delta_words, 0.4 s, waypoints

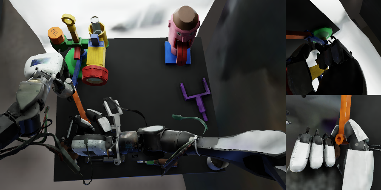R -168 806 257, -28 74 61, 90 -1 43, 13, tips 43 86 59, 44 47 64, 24 70 -1, 38 69 -17, 50 68 -32. L -208 762 345, 53 83 16, -34 3 94, 14, tips 23 -87 74, 22 -45 75, 20 -72 15, 37 -71 4, 53 -69 -8. Camera 854, 0 93 37, 100 0 0

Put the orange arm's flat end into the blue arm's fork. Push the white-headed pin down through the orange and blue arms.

R right 1 away 1 tipnear 1 close 13t500500500i500500500 L right 2 down 6 tipaway 0 close 14t500500500i500500500
